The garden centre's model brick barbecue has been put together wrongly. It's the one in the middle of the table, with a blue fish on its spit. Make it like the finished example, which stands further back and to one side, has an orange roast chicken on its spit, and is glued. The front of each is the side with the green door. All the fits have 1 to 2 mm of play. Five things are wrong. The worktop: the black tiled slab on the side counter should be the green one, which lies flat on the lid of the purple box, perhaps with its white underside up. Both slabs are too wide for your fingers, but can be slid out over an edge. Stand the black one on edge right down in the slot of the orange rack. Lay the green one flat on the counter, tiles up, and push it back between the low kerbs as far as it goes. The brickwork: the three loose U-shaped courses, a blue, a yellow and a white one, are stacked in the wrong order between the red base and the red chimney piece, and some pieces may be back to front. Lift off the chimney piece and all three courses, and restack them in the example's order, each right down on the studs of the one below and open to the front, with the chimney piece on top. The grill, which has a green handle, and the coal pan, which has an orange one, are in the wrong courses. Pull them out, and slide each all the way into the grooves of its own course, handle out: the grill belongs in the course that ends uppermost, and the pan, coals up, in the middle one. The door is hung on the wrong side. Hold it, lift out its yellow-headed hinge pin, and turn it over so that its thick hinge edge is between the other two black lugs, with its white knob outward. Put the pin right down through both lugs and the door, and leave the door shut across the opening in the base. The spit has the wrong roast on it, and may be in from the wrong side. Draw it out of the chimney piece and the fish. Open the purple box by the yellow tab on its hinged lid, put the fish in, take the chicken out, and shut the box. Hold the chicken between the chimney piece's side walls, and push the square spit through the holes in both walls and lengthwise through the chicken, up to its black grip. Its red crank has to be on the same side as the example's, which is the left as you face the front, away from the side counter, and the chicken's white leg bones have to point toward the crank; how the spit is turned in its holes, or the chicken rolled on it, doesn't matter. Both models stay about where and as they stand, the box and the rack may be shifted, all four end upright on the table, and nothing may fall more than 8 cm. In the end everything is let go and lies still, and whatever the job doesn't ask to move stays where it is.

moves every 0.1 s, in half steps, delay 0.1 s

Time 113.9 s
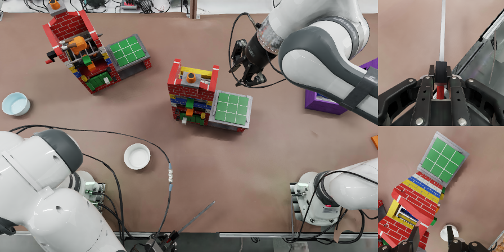C571 R533651342472596500535510407042e635595254 L487745222552570549564506423019e422608263

R366498539482572496500
R380518545484564498500
R402528549488552500500
R418530549492542502500
R434528544496532502500
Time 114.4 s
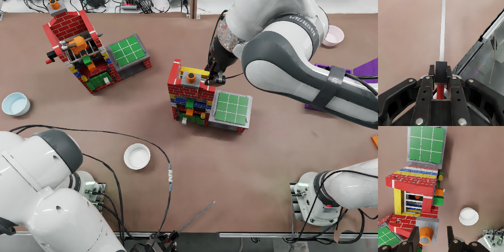C571 R512650342475597502494501400042e627595267 L487745222552570549564506423019e422608263

R446524540498526502500
R456520534500522502500
R460516532500518502500
R466512530500514500500
R470510528500510500500
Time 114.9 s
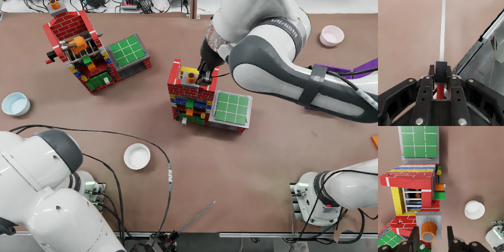C571 R508653343475597503485499401042e625595272 L487745222552570549564506423019e422608263

R472510528500508500500
R474512528500506500500
R476512528502506500500
R476512526502506500500
R476512522
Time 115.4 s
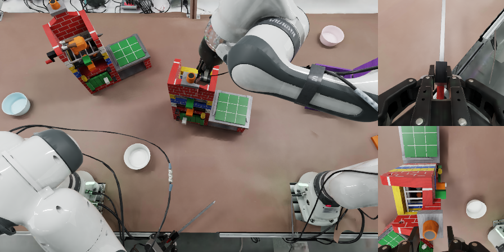C571 R507652344475597504483500401042e624596273 L487745222552570549564506423019e422608263

R482514516
R488512512
R496506506
hold
R506496498
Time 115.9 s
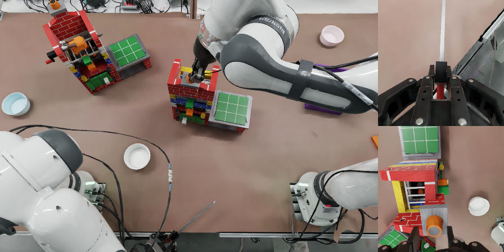C571 R504654347474597504481499402042e622596277 L487745222552570549564506423019e422608263

R508494498
R508496498
R510498498
R510498498
R510498498
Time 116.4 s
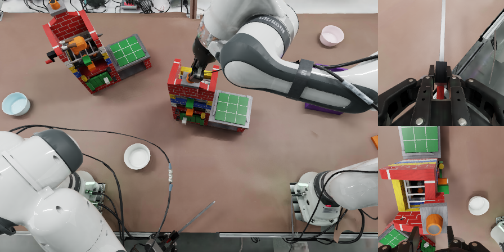C571 R504654347474596504481499402042e622596278 L487745222552570549564506423019e422608263

R508498498
R508500496
R508502496
R508504496
R508506496
R506506498
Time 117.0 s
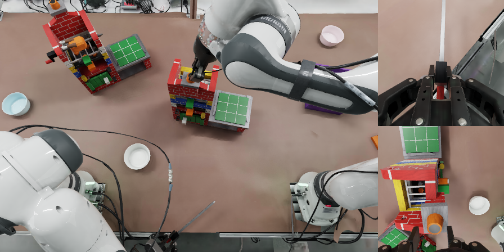C571 R504653347474596505481500402042e622596277 L487745222552570549564506423019e422608263

R504504498
hold
hold
hold
hold
R498498500498500500532
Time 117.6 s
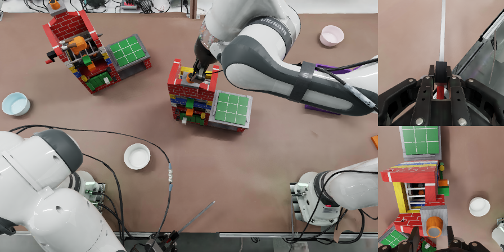C571 R505654347475597505481500402042e623596276 L487745222552570549564506423019e422608263

R498498500498500500532
R498498500498500500532
R498498500498500500519
R498498500498500500506
hold
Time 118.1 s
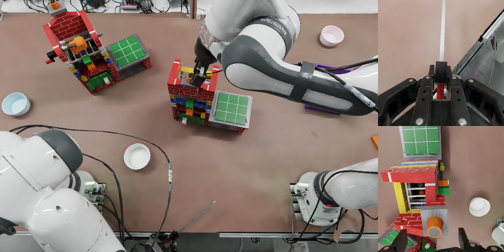C571 R505654347475597505481500402074e623596276 L487745222552570549564506423019e422608263

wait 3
R496498500
hold
hold
R492522502
R488538504
R488544504
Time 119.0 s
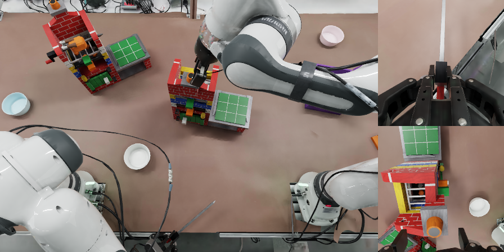C571 R505654347475597505481500402074e623596277 L487745222552570549564506423019e422608263

R484550504
R480548504
R480546504
R480538502
R480536500
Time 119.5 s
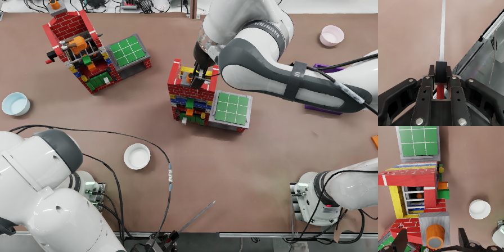C571 R505660347476597503481498402074e622597278 L487745222552570549564506423019e422608263

R480532500
R480532500
R482532500
R482532502
R484526502506500502500
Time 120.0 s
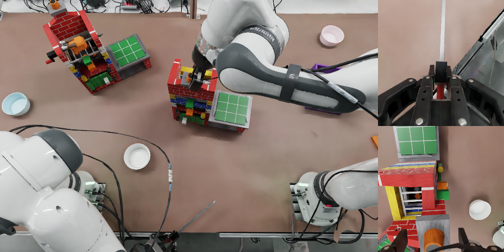C571 R504663347475597502481497402074e621597279 L487745222552570549564506423019e422608263

R484522502506500502500
R486518502506500502500
R486516502
R488516502
R488516502
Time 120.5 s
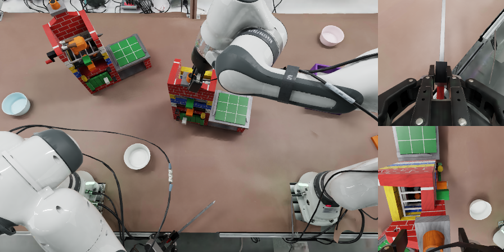C571 R503665347475597503481498402074e621597279 L487745222552570549564506423019e422608263

R490514500
R494510500
R496504502
hold
hold
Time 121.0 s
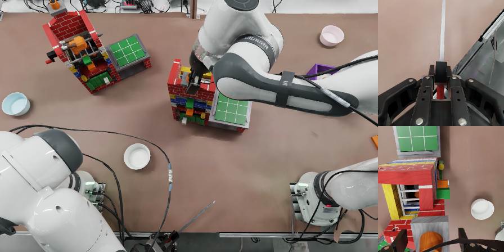C571 R502667347475597505481500402074e621597279 L487745222552570549564506423019e422608263

hold
hold
R500498502500500500460
R500498502500500500460
R500498502500500500460
R500498500500500500460
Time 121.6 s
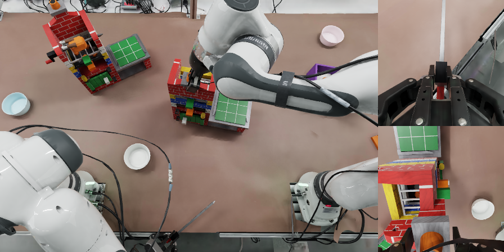C571 R502667347475597505481500402053e621597279 L487745222552570549564506423019e422608263

R500498500500500500460
R500498500500500500460
R500498500500500500460
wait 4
R500490500
R500480500
R500466500
R500450500
R502434498500496500490
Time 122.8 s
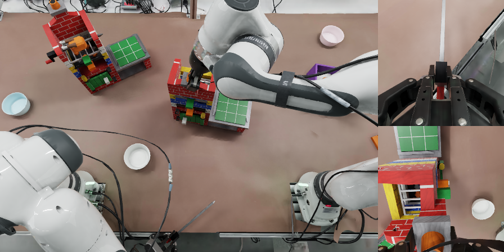C571 R502666347475597505481500402049e621597279 L487745222552570549564506423019e422608263

R502424496
R506430492500484500490
R510442486500476500490
R522452470500452502490
R530458454498432502490
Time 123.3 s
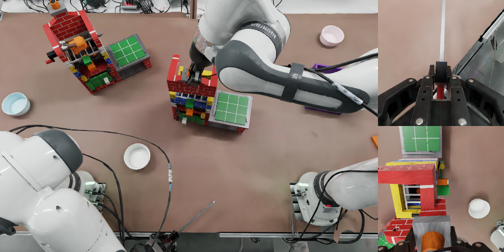C571 R502658346476597504487500401049e621597279 L487745222552570549564506423019e422608263

R546458432496404504490
R561452418498386504490
R571452405498372506490
R575456399498366508490
R573468395498364508490
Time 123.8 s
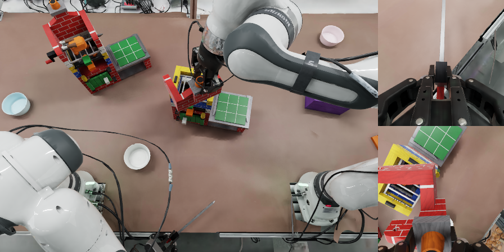C571 R510656336481597486551498414049e623596277 L487745222552570549564506423019e422608263

R571480395496362508490
R571500393496362508490
R571518391494362508490
R575548393494366508490
R583574399496368506490
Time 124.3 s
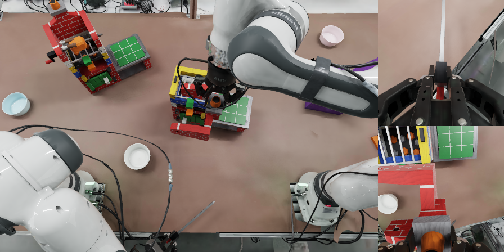C571 R521658319499597474599497486049e624596273 L487745222552570549564506423019e422608263

R587604409500368506490
R589622419502366504490
R576630435502364506490
R566630446502364506490
R552624458502362508490
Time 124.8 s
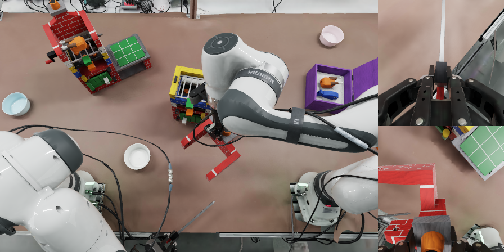C571 R533681304520596479574499567049e625595268 L487745222552570549564506423019e422608263

R542616468502360506490
R534606476502362506490
R528600482500366504490
R522586488500380504490
R518576494500392502490
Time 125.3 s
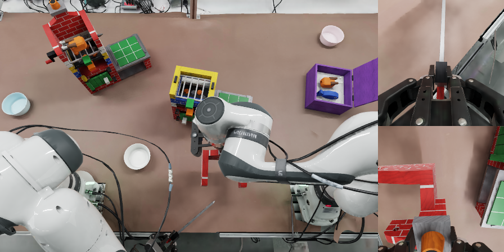C571 R537705298527596500496501600049e625595265 L487745222552570549564506423019e422608263

R516558498500412502490
R512546500500426500490
R510540502500442500490
R510538504500452500490
R508550502500464500490
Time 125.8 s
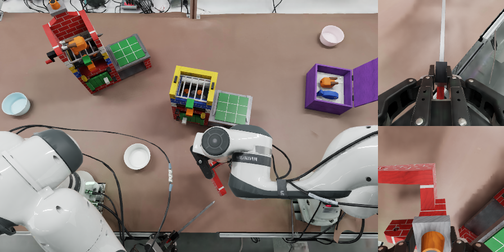C571 R538717297522597513448500585049e625595264 L487745222552570549564506423019e422608263

R508562502500474500490
R510562500500482498490
R510560500498490498490
R508546500498494498490
R506536502
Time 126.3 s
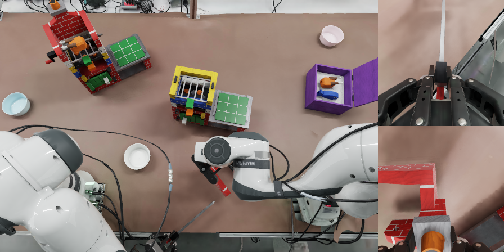C571 R538728297520597516437501577049e621596268 L487745222552570549564506423019e422608263

R506528504
R508524506
R508522508
R510522508
R510520508
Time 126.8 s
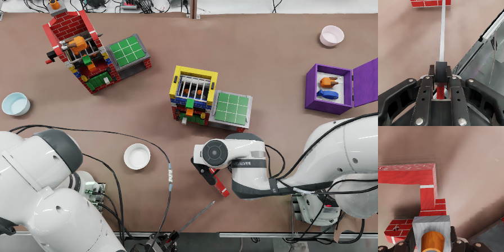C571 R537734296521597515436501577049e618597272 L487745222552570549564506423019e422608263

R512518508
R512510508
R512504510
R514500510
R514500510
